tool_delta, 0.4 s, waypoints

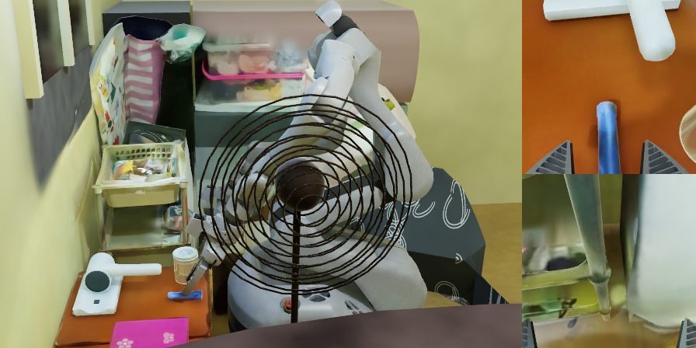R -219 1039 2122, -51 86 -4, -4 2 100, 119. L -203 891 1535, -52 85 5, 5 -3 100, 57. Base. Camera 742, 0 34 94, 100 0 0

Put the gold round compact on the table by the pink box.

R500500500 L504499498500500500501 B500500500
